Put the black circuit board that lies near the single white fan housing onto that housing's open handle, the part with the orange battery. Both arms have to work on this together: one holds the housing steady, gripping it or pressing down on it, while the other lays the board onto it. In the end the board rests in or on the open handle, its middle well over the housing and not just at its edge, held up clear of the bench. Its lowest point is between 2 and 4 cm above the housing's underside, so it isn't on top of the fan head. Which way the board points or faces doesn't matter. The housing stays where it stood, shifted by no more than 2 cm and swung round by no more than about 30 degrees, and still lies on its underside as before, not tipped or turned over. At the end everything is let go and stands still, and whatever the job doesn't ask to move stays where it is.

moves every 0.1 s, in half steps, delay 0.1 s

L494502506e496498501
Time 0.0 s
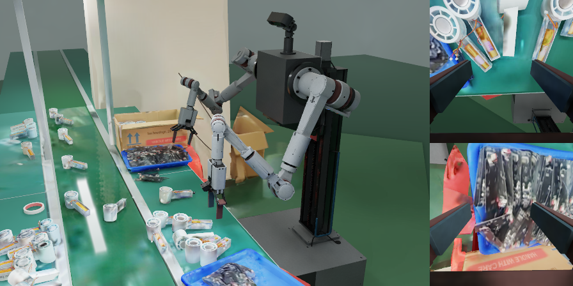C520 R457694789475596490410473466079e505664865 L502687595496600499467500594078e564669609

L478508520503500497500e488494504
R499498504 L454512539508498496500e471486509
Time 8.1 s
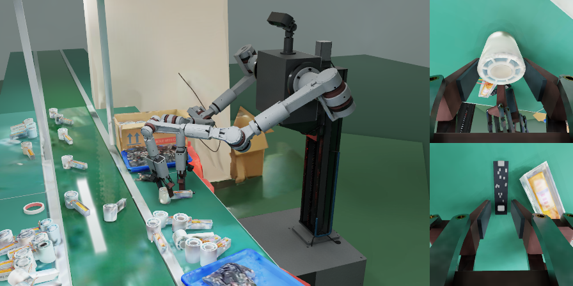C520 R465714695500600499494500400029e492658774 L451706674517595526427495568054e521625629

R500506500
hold
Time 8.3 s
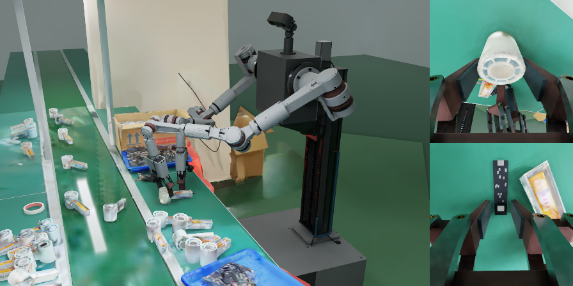C520 R465714695500600499494499400029e492658774 L451706674517595526427495568054e521625629

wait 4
R500502500498500499494
R500504500498500499494
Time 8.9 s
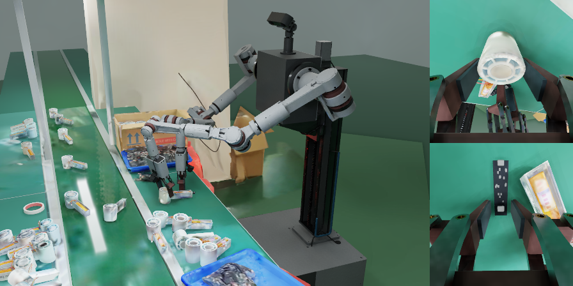C520 R465714695500600499494499400029e492658774 L451706674517595526426495568054e520625629

R500504500500500500494
R502502501
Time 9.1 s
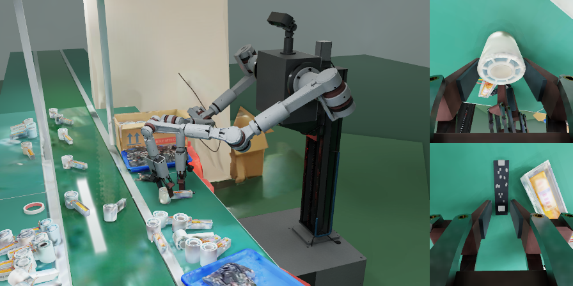C520 R465714695501600499493499400026e492658774 L451706674517595526426495568054e520625629

R497504503500498500492
R499502502500498500492
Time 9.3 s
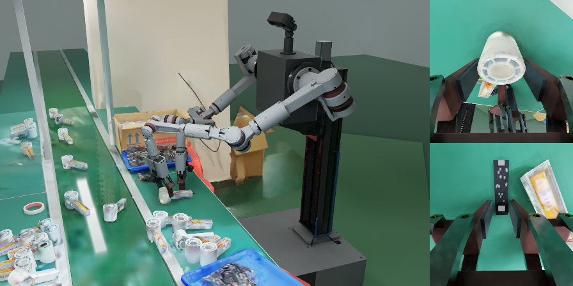C520 R465714695501600499493499400024e492659775 L451706674517595526426495568054e520625629

R499502502500498500494
R499500502
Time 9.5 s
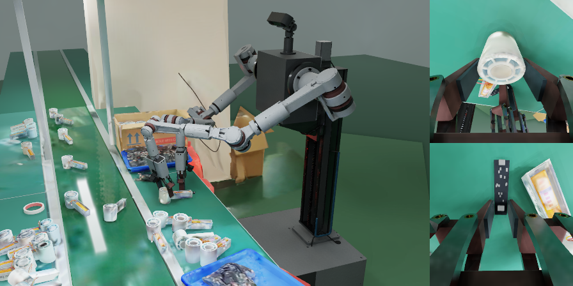C520 R465714695501600499492499400020e492659775 L451706674517595526426495568054e520625629

hold
hold
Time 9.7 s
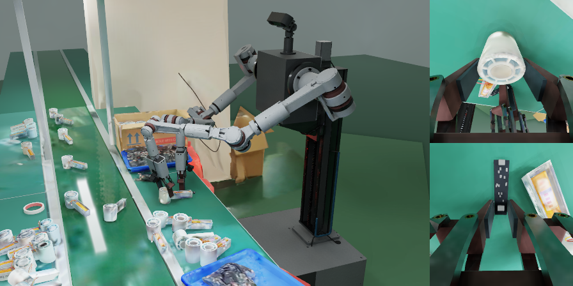C520 R465714695501600499493499400019e492659775 L451706674517595526426495568054e520625629

hold
R500498500
R498496499
R500496500
R500488500
R500480500
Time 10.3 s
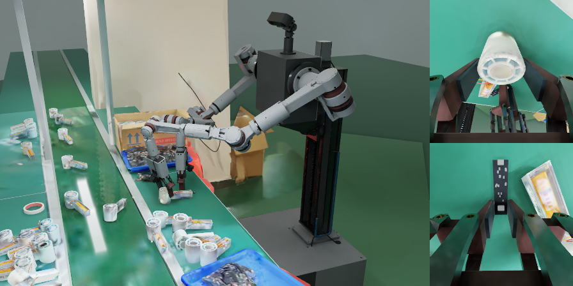C520 R465714695501600499494499400018e492658775 L451706674517595526426495568054e520625629

R500474500
R498472499
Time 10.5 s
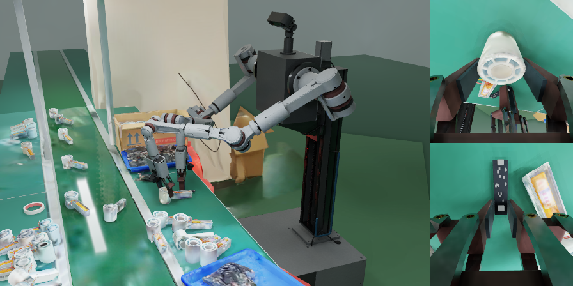C520 R465712696501600499494499400018e491658775 L451706674517595526426495568054e520625629

R498482499
R498482499
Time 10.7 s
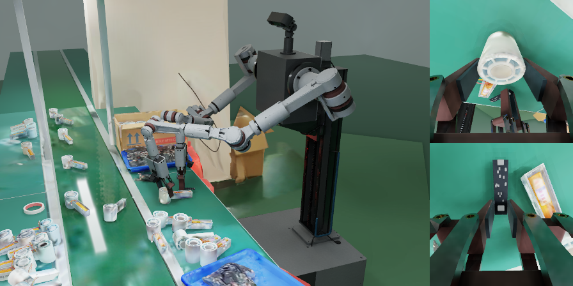C520 R465709696501600499494499400018e491657774 L451706674517595526426495568054e520625629

R500474500
R499482497
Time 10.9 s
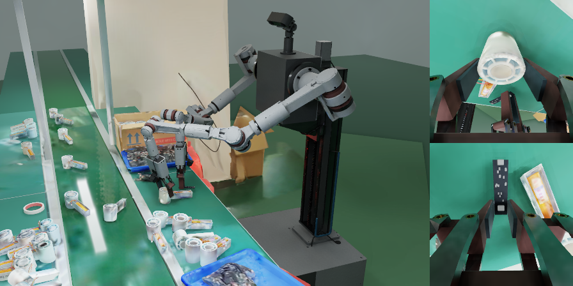C520 R465707696501600500494500400018e490656774 L451706674517595526426495568054e520625629

R499482497
R500474500
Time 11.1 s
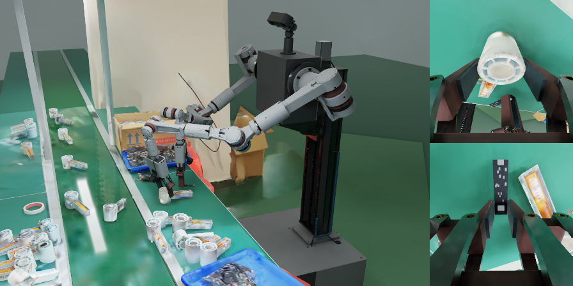C520 R465706696501600499494499400018e490656774 L451706674517595526426495568054e520625629

R500480500
R500494500
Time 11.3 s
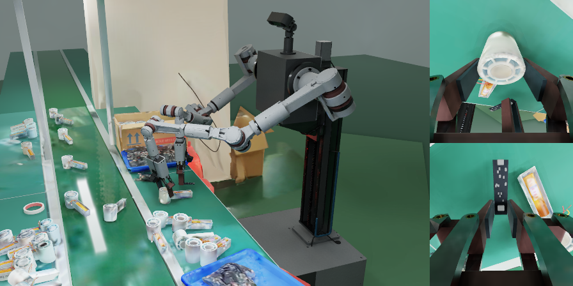C520 R465703696501600499494500400018e489655773 L451706674517595526426495568054e520625629

hold
hold
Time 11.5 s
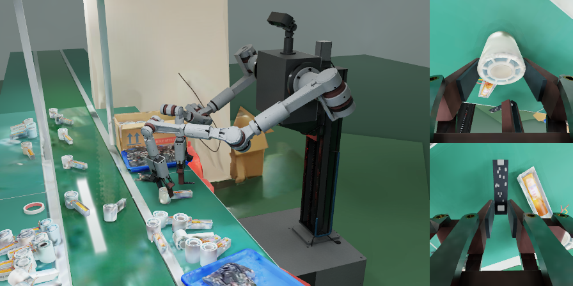C520 R465703696501600499494499400018e489655773 L451706674517595526426495568054e520625629

hold
R498498493499494502500e500496494
R494500475498476506500e501492485
R491500454498458510500e502486477
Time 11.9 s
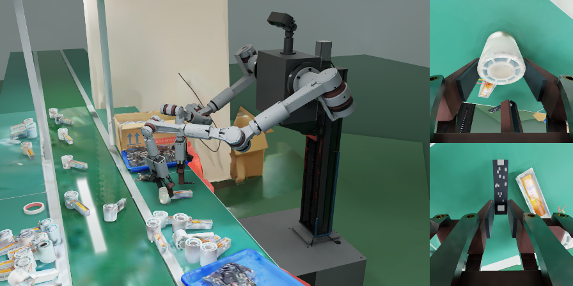C520 R465702694500600498499498400018e489654772 L451706674517595526426495568054e520625629

R491500442497446514500e504482472
R492498440496444516500e504484472
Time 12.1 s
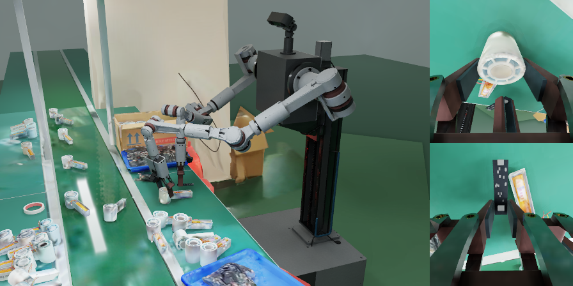C520 R464702689496600497517497402018e489653770 L451706674517595526426495568054e520625629

R492498450499454515500e504486478
R494498468501472509500e502490484
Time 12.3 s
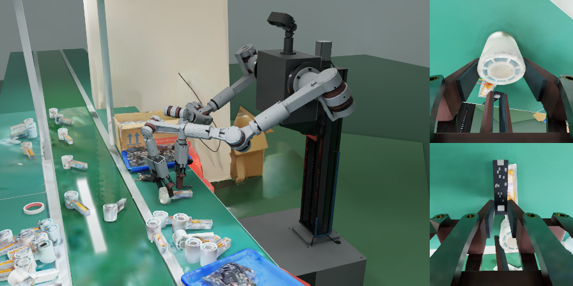C520 R463702682491599494537498407018e490651767 L451706674517595526426495568054e520625629

R498498489501490504500e501496492
hold
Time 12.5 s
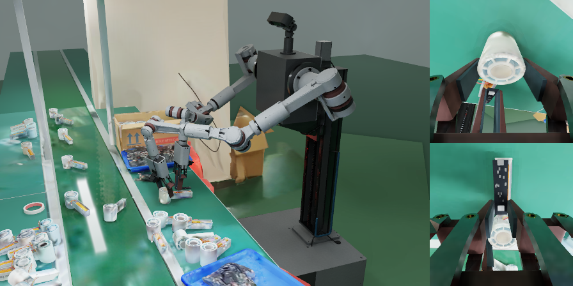C520 R462702680488599494544499410018e490650766 L451706674517595526426495568054e520625629

hold
hold
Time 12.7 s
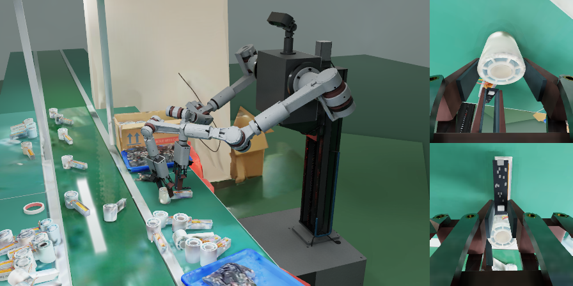C520 R462702680488599493545500411018e490650766 L451706674517595526426495568054e520625629

hold
R499504497
R499506496
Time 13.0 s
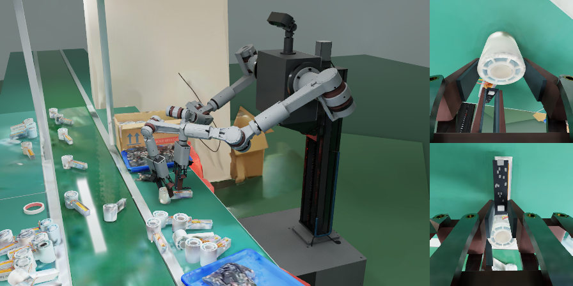C520 R462702680488599493545499411018e490650765 L451706674517595526426495568054e520625629

R499508496
R499508496
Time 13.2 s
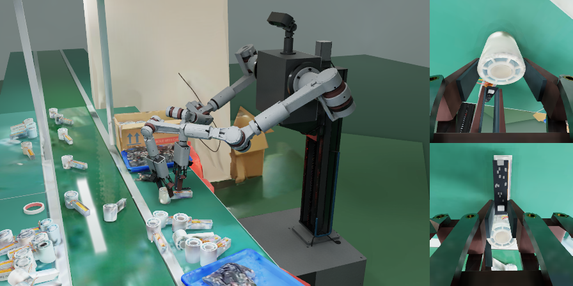C520 R462703679488599493545500411018e490650765 L451706674517595526426495568054e520625629

R501508498
R500506500
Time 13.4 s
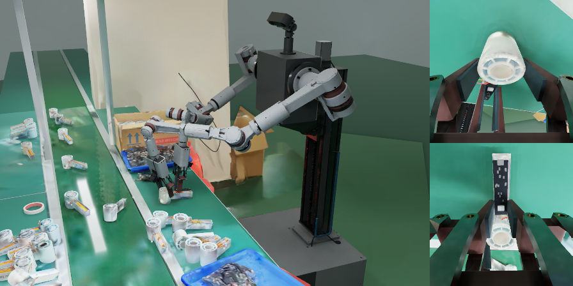C520 R462703679488599493545499410018e490650765 L451706674517595526426495568054e520625629

R500506500
R500504500
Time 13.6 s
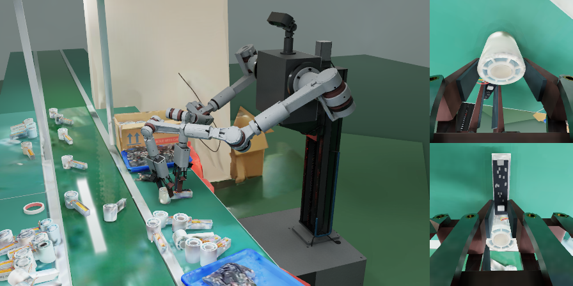C520 R462704679488599493545499410018e491650765 L451706674517595526426495568054e520625629

R500502500500500500510
R500500500500500500510e510506497
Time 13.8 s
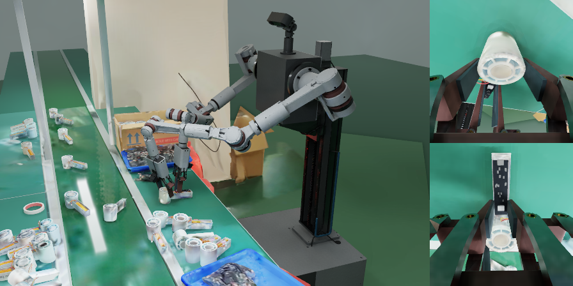C520 R462704679488599493545500410018e491650765 L451706674517595526426495568054e520625629

R500498500500500500515e510506495
R503496499499500497509
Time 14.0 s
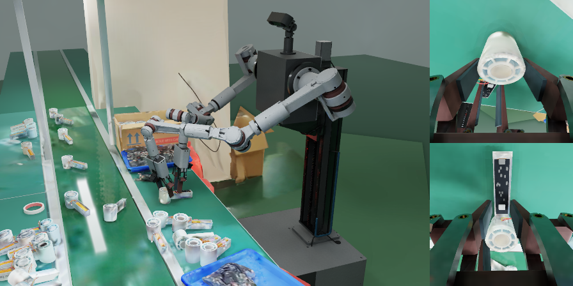C520 R462705679487599494545500411028e492651765 L451706674517595526426495568054e520625629

R502488501499500497513
R501482503500500500509
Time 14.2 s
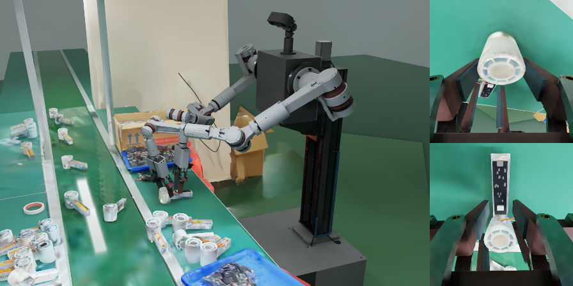C520 R462704679488599493545499411036e492651765 L451706674517595526426495568054e520625629

R502476501499500502514 L500498500500500500524
R502476501500500500509 L500498500500500500524
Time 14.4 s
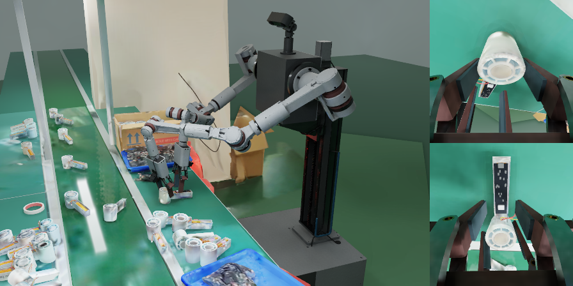C520 R463702679488599494545500411044e491650764 L451706674517595526426495568057e520625629

R500484500500500500506 L500498500500500500518
R500484500500500500509 L500492500500500500505
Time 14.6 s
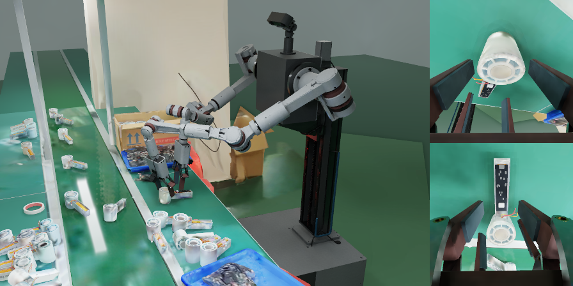C520 R463700679488599494545500411050e491650764 L451706674517595526426495567075e520625629

R501478503500502500509 L500484500
R502474501499502502514 L500476500
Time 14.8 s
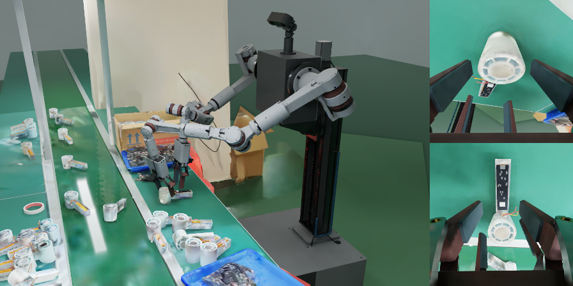C520 R463698680488599494545500411055e491649764 L451705674518595526426495567077e520625629

R502476501500500500510 L500472500
R500486500500500500506 L500484500
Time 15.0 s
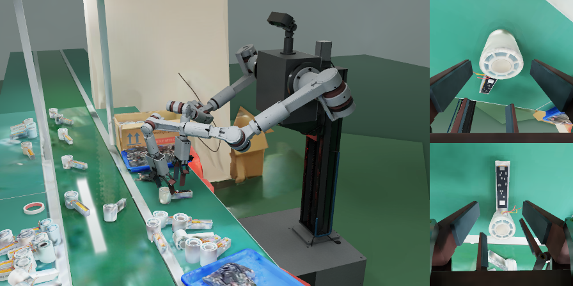C520 R463696680488599494544500410063e490648764 L451703674518595526426495567077e520625628

R500488500500500500508e509502493 L498484499
R502484501500500500507e510502491 L500474500
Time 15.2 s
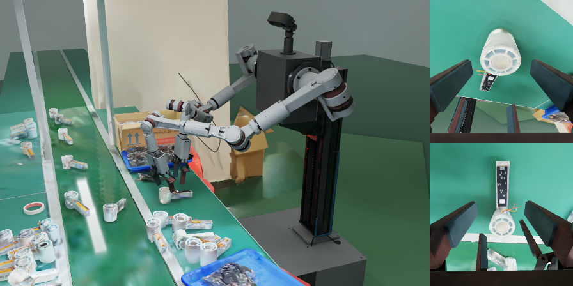C520 R463694680488599494544500410067e490648763 L451701674517595526426495567077e520624628

R503488499498500499505 L500482500
R500496500500500500506 L498494499
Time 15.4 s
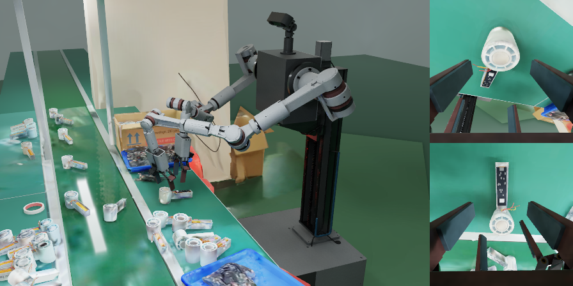C520 R463693680488599494544500410072e491648762 L451699674517595526426495567077e520623627

R500498500500500500506 L500496500
L500494500
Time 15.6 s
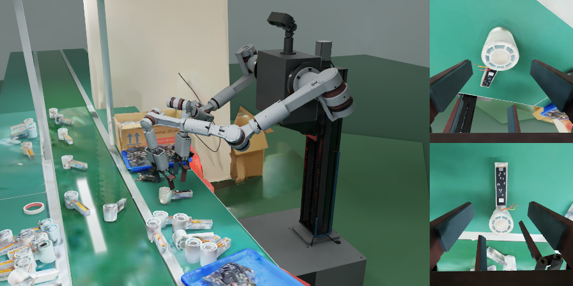C520 R464692680488599494544499410075e491648762 L451698674517595526426495567077e520623627

R500498500 L500494500
R500496500 L500494500
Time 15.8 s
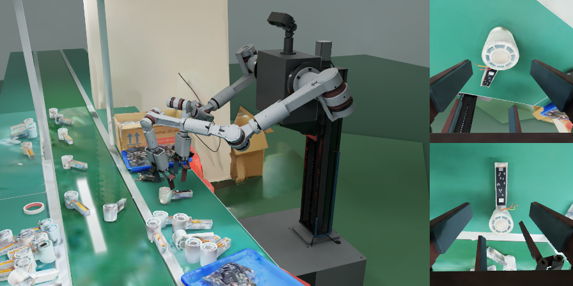C520 R463692680488599494544499410077e491648762 L451698674517595526426495567077e520623627

L500494500
R500498500 L500494500
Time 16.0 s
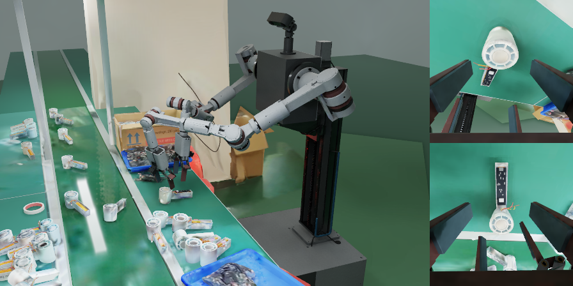C520 R463692680488599494544499410077e491648762 L451697674517595526426495567077e520623627

R500496500 L500494500
L500494500
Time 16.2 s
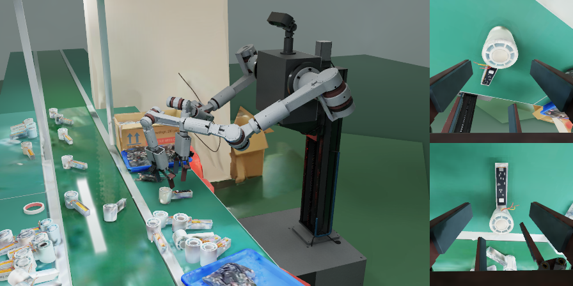C520 R463692680488599494544499410077e491648762 L451697674517595526426495567077e520623627

R500496500 L500496500
L500498500
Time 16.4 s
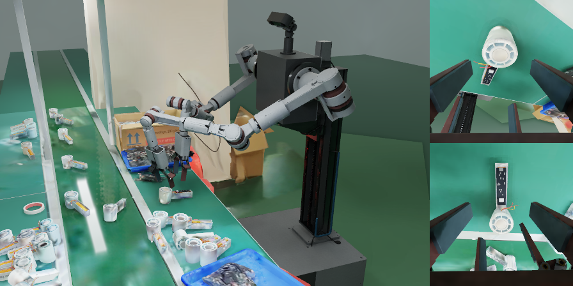C520 R464692680488599494544499410077e491648762 L451696674517595526426495567077e520622627

hold
hold
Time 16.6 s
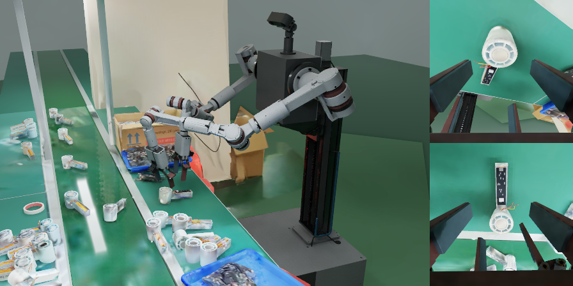C520 R464691680488599494544499410077e491647762 L451696674517595526426495567077e520622627

hold
hold
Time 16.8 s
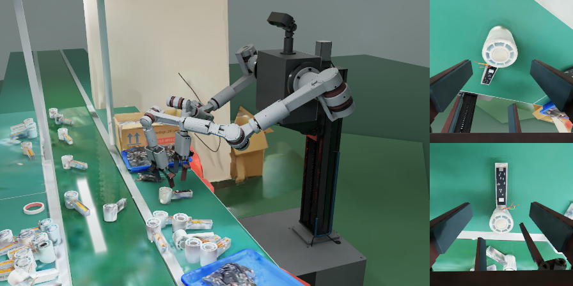C520 R464691680488599494544499410077e491647762 L451696674517595526426495567077e520622627

hold
hold
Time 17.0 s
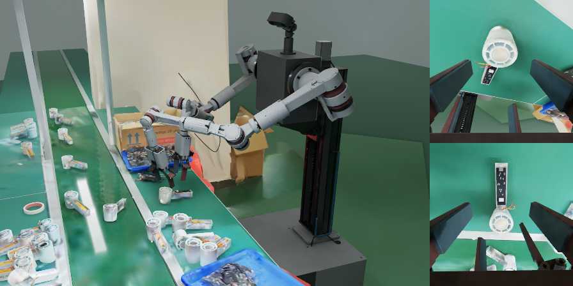C520 R464691680488599494544499410077e491647762 L451696674518595526426495567077e520622627

hold
hold
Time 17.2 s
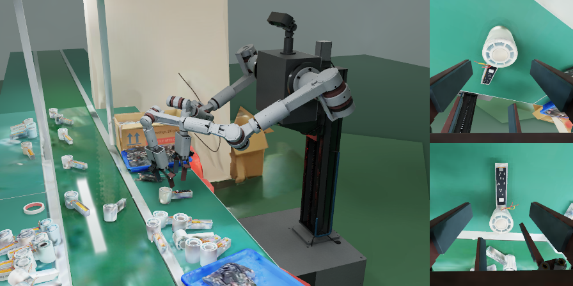C520 R464691680488599494544499410077e491647762 L451696674518595526426495567077e520622627

hold
hold
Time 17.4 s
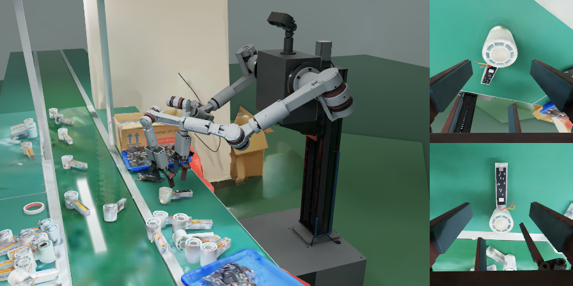C520 R464691680488599494544499410077e491647762 L451696674517595526426495567077e520622627

hold
hold
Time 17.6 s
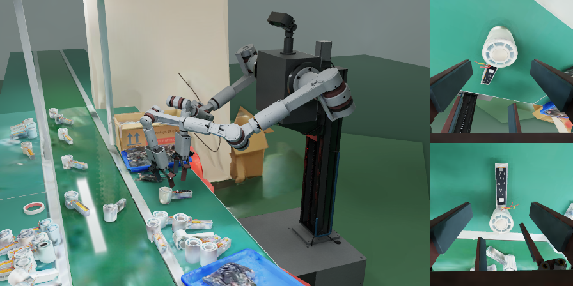C520 R464691680488599494544499410077e491647762 L451696674518595526426495567077e520622627

done
